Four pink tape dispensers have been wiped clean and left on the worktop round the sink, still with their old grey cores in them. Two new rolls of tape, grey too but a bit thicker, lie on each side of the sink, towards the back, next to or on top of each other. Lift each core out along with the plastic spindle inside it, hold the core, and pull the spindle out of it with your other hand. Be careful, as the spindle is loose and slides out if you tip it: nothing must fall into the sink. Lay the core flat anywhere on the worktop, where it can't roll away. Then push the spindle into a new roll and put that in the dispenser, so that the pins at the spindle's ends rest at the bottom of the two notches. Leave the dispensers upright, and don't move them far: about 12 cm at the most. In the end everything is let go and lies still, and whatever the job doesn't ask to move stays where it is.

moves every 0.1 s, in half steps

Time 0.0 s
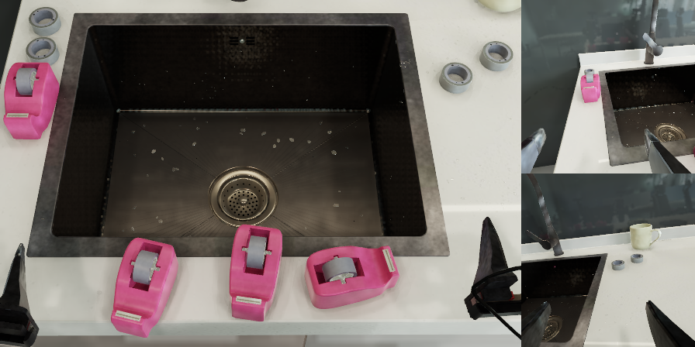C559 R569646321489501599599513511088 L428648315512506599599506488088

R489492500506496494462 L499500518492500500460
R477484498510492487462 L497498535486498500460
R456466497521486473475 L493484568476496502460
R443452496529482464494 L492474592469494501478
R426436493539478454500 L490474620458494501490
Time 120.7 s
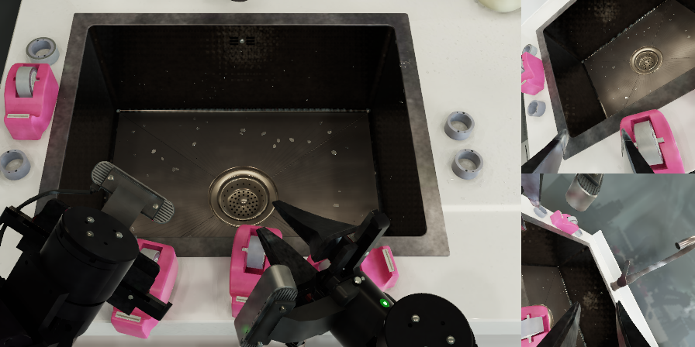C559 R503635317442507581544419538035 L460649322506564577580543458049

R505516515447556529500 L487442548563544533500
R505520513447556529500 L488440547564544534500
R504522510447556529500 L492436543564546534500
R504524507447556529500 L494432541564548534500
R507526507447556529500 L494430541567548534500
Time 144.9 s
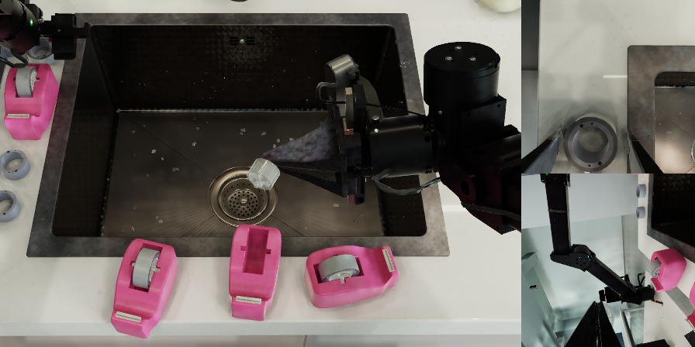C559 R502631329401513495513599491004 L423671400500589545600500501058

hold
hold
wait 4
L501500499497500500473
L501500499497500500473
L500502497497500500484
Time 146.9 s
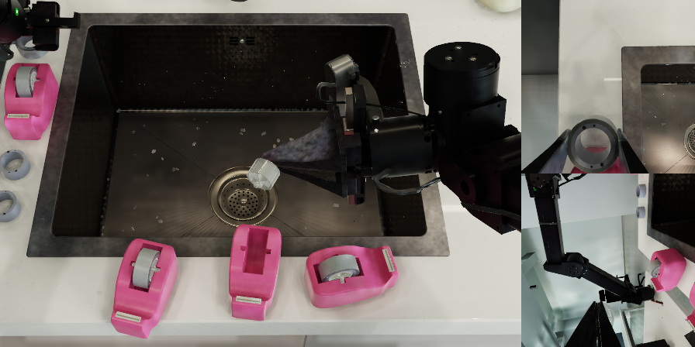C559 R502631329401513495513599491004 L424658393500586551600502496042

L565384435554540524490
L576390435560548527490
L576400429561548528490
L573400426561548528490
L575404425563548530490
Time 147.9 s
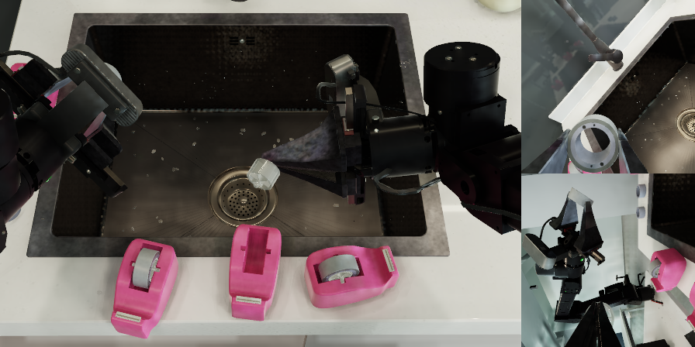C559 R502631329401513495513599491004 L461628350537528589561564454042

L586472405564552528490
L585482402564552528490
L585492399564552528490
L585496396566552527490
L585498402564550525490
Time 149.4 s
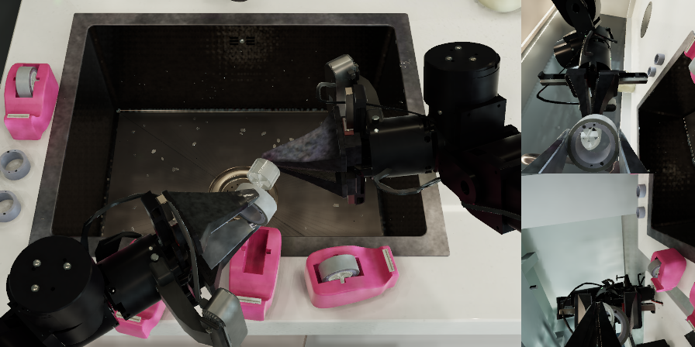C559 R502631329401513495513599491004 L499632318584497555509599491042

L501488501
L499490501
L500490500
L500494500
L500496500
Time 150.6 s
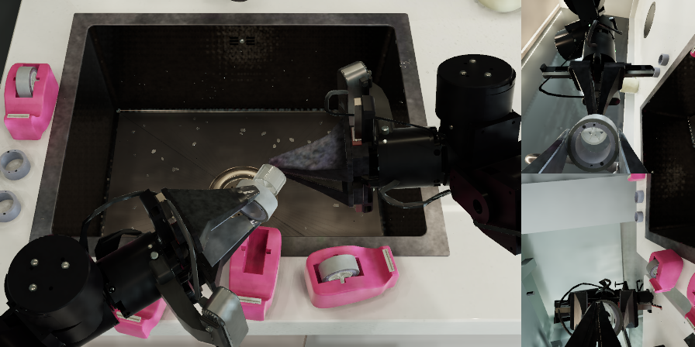C559 R503631328401514501514599492004 L499631318584496555510599492042

R497506503
R496504499
R496504496
R494502494
R494502494
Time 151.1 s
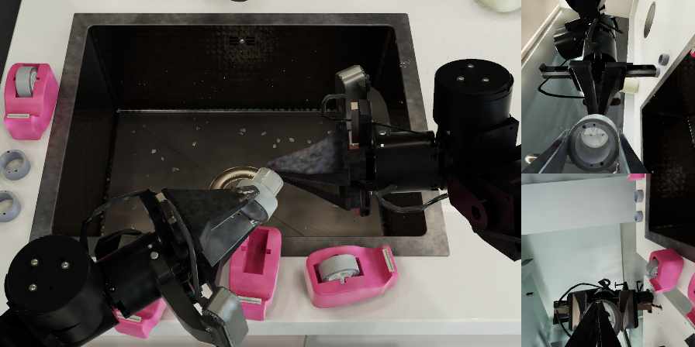C559 R503631326401514501514599492004 L499631318584496555510599492042

R494502494
R493504490
R490504487
R487502485
R488500486
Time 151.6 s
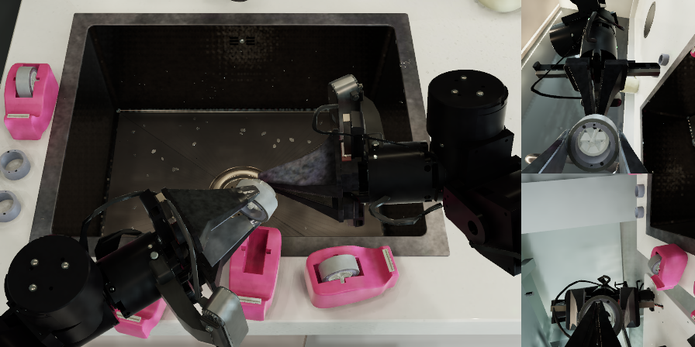C559 R501631323401514501514599492004 L499631318584496555510599492042

R493502493
R496502499
hold
hold
R500504503
R499504501
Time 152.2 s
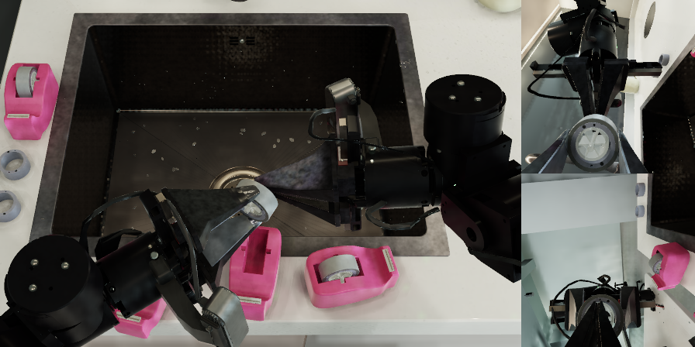C559 R500631322401514501514599492004 L499631318584495555510599492042

hold
hold
hold
hold
R500500500500500500514
R500500500500500500514
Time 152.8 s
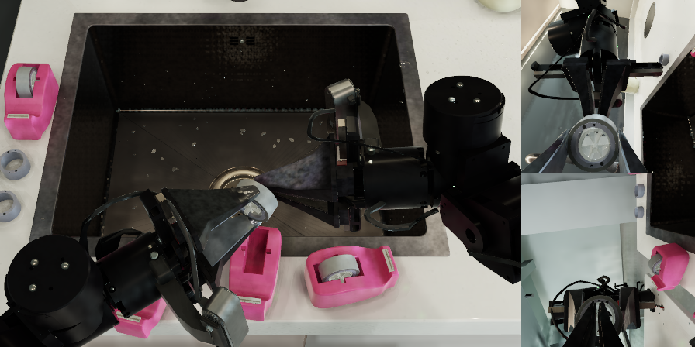C559 R500631323401514502514599492010 L499631318584495555510599492042

R500500500500500500510
hold
hold
hold
R516498501
R531496502
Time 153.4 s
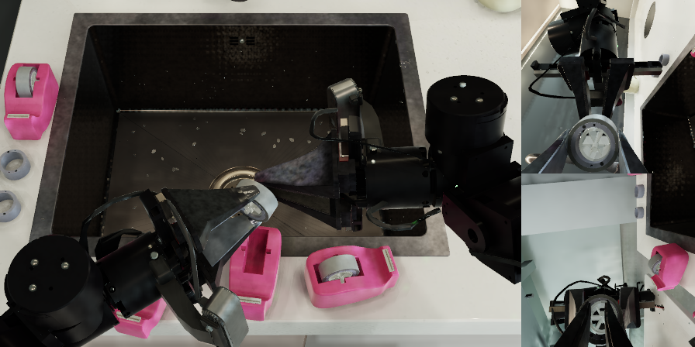C559 R501631323401514503514599492016 L499631318584495555510599492042

R538494495522498491520
R532496487543496481520
R519494483567496470511
R510500484578498464500
R502502483584498461500
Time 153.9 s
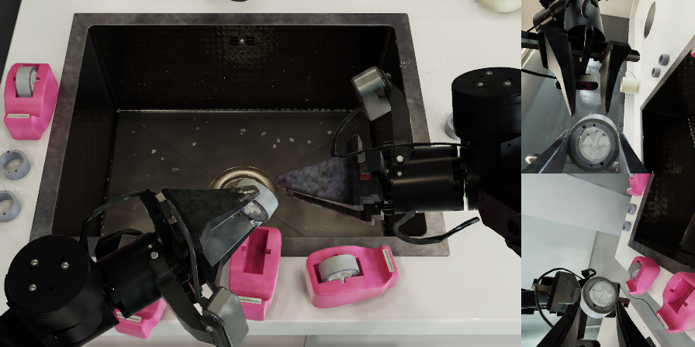C559 R506629320405529511531589533035 L499631318584495555510599492042

R501502484587498461500
R501500487587498461500
R500498489587500461500
R498502490585500460500
R500502492585500460500
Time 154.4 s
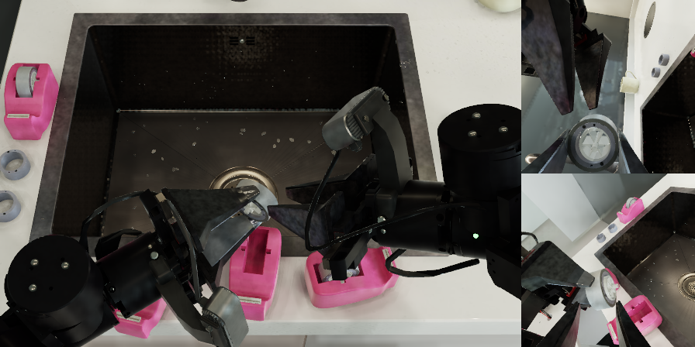C559 R505628316416541534549537579035 L499631318584495555510599492042

R489506503571500466500
R476508513562502473500
R474512519536502485500
R478510520515502493500
R489504514
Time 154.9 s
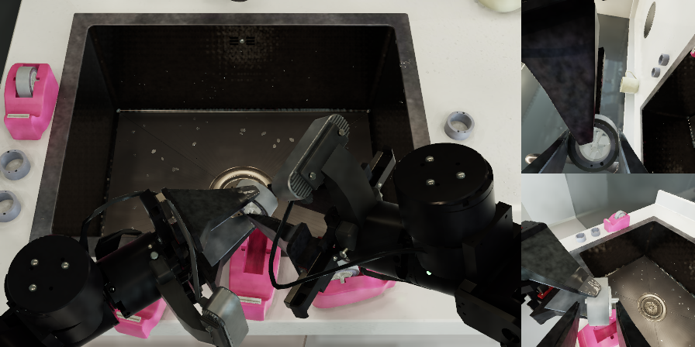C559 R501631318422542547552502585035 L499631318584495555510599492042

R494500506
R497494503
R497494503
R497496503501500501473
R499496504501500501473
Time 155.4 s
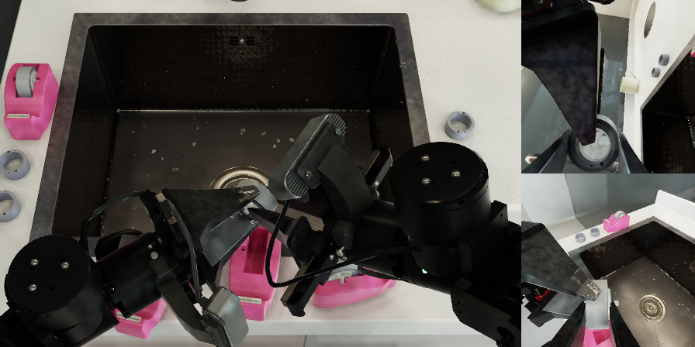C559 R501631318422541547552502585021 L499631318584495555510599492042

R499496501501500501485
R500498503500500500491
R500498503500500500491
R500498500500500500491
hold
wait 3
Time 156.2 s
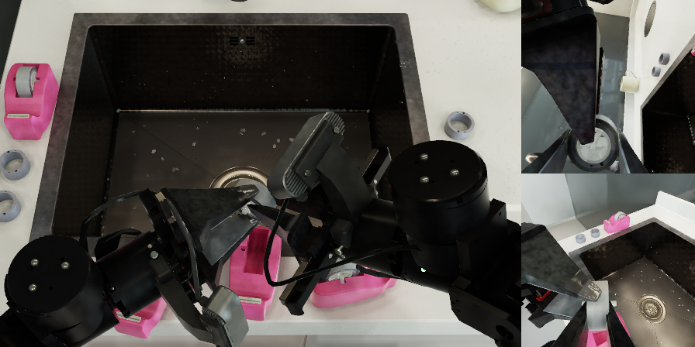C559 R500630318422541547552502585018 L499631318583495555511599492042

L500500500500500500515
L500500500500500500515
L500500500500500500512
hold
hold
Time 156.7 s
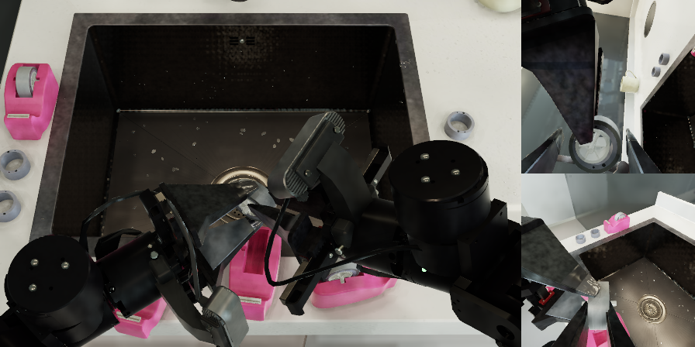C559 R500630318422541547552502585018 L499631318583495555510599492056

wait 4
R513496493 L487502493
R524490487501500499490 L474502484
R522498488494516494490 L447504488500494500500
R513516490486532486490 L428504500499488499500
R503530500476550482490 L404504528497476500500
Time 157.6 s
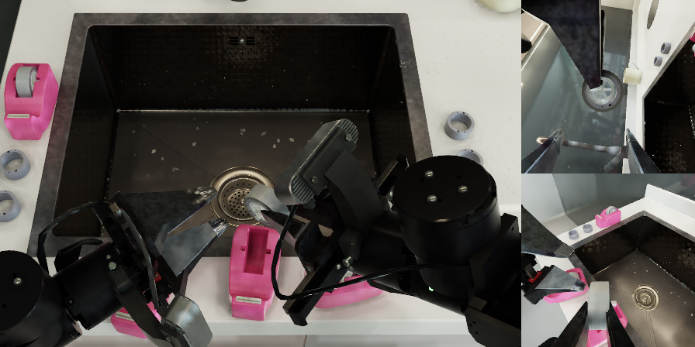C559 R503629316430546554562502578018 L487630318580494560512599494056

R499536510468562481490 L392502549497470500500
R497544511466570478490 L384504561497466500500
R499544513468574475490 L385506559497466500500
R502544510468574475490 L387504558499466501494
R503546508467574477490 L387502558500466500494
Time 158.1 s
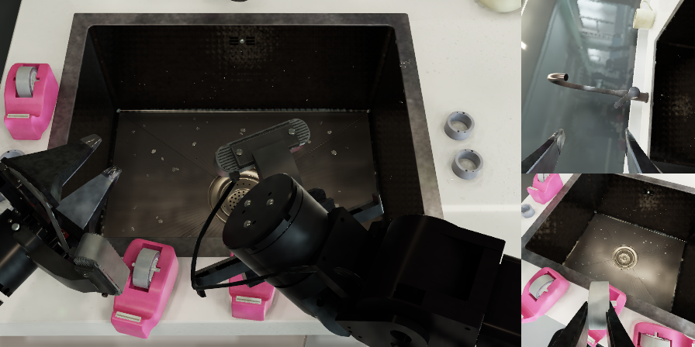C559 R500637318473571565593502537018 L459630332559495581513599497053

R503548506464574482490 L401500552499470499500
R506548503463572490490 L412494546501474499500
R507548501467564494490 L437492534501482499500
R507548498473556496490 L455496524501488499500
R508548497484536496490 L479496510
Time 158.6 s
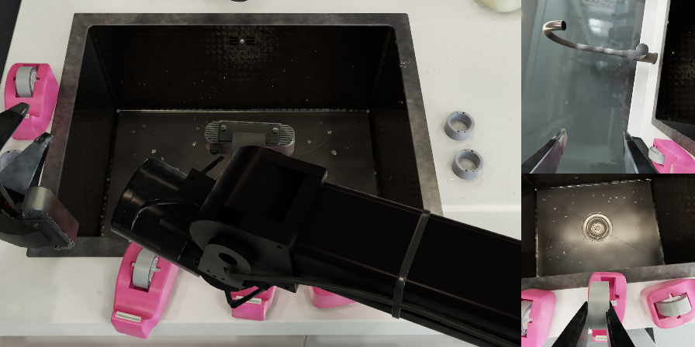C559 R498647319506586551600499490018 L443630341544495590513599499051

R510546496493518496490 L493496504
R508528497497506497490 L500496500
R506514500 L500496500
R506506500
R506504500
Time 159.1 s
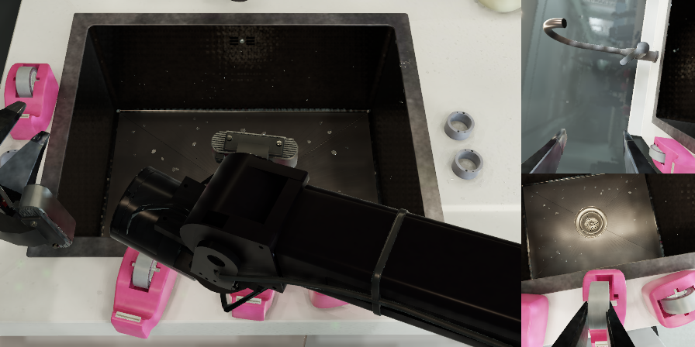C559 R498651319508587549599499485018 L442630341544494590514599499051

R506504497
R506504497
R507504498
R504504498
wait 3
R499504501
R497508500501496499490
R497508500
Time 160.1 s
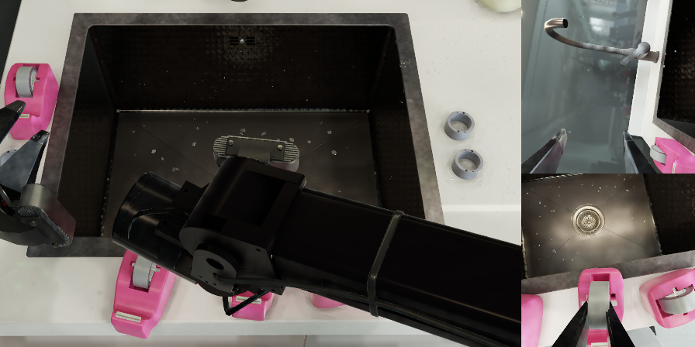C559 R499653318510587548599497485018 L442630341544494590514599500051

R496504502
R497502503
R497504503
R497508503
R497512503
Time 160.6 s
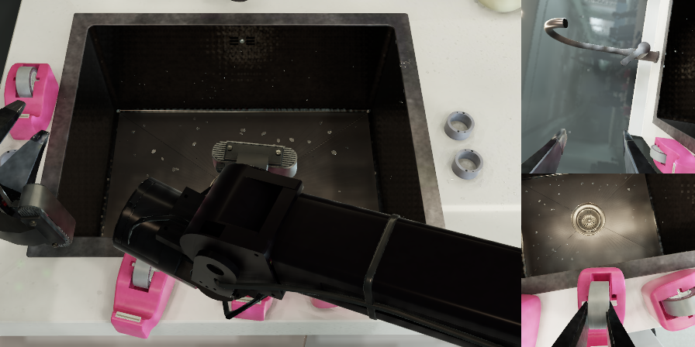C559 R499655318509587548599497486018 L442630341544494590514599500051

R499514501
R497514503
R497514503
R497514506
R499514504
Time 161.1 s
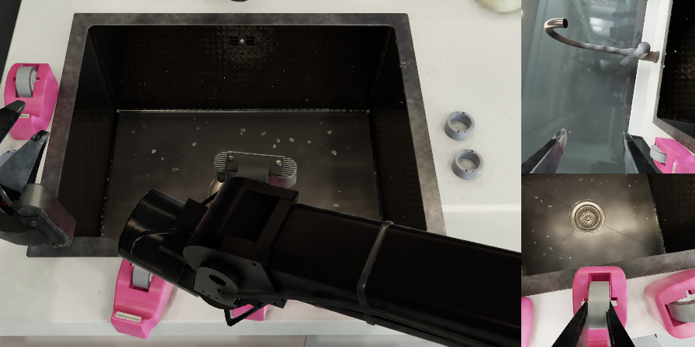C559 R499659318509587549599497486018 L442630341544494590514599500051

R499514504
R499510501
R496504502
R496500502
hold
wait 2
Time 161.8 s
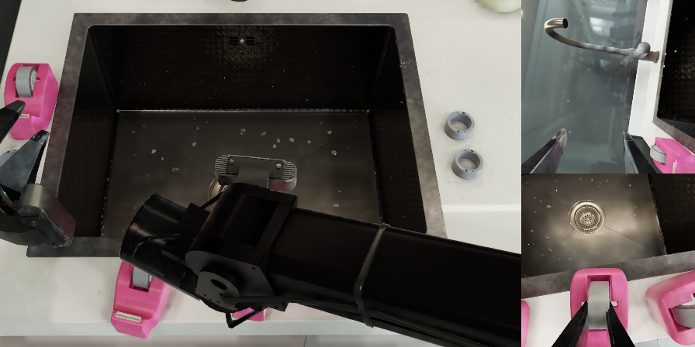C559 R499661319509587549599497486018 L442630341544494590514599500051

hold
R497500500499500501515
R500500500499500501515
R500500500499500501512
hold
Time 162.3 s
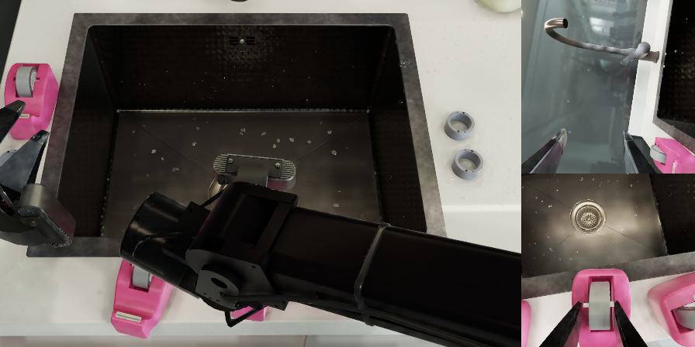C559 R499661319509587549599498486032 L442630341544494590514599500051

hold
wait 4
R500486500
R500472500
R500444494
R501424487
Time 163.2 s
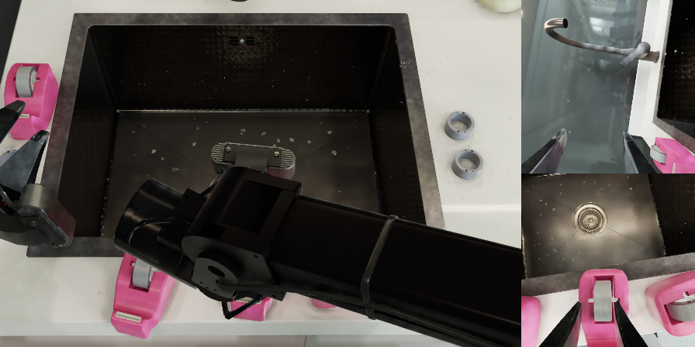C559 R498654319508587549599498487032 L442630341544494590514599500051

R501412479
R504414473
R505434474
R507454481
R507480490500502494500
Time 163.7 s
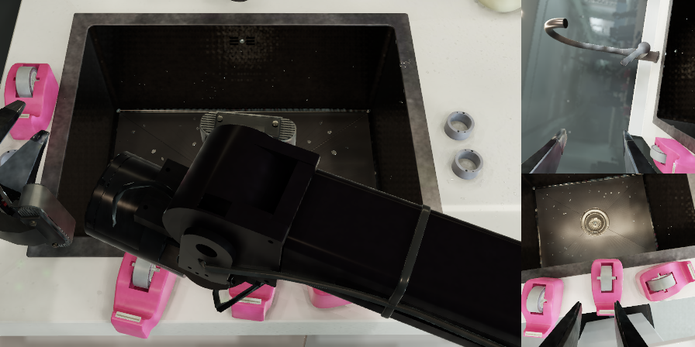C559 R497637314507587548599499487032 L442630341544494590514599500051

R506494497
hold
hold
hold
hold
hold
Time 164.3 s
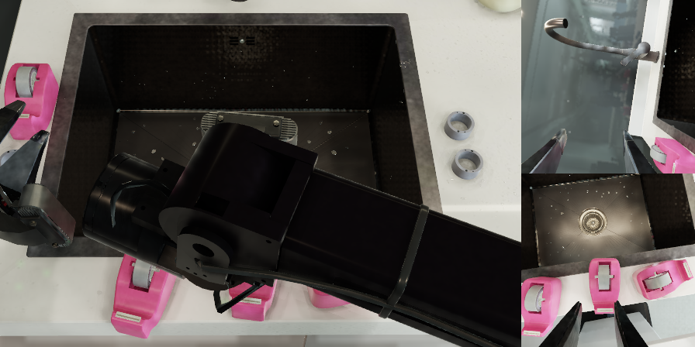C559 R498637314508587548599498487032 L442630341544494590514599500051

hold
hold
hold
hold
hold
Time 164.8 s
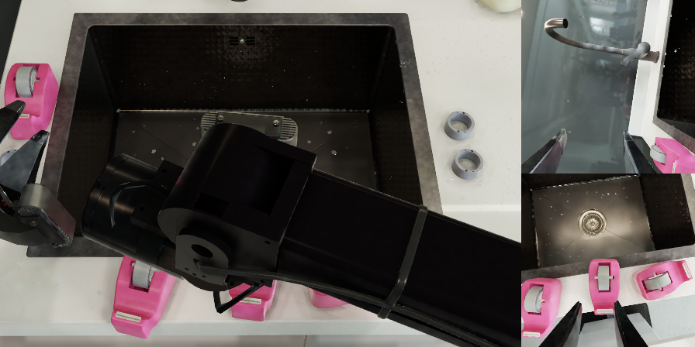C559 R498637314509587549599498487032 L442630341544494590514599500051

hold
hold
hold
hold
hold
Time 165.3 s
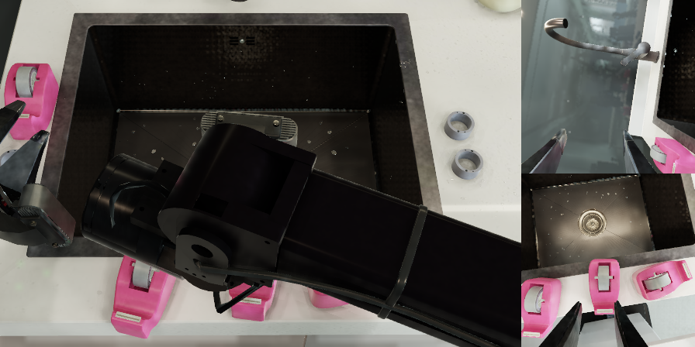C559 R498637314509587549599498487032 L442630341544494590514599500051

done
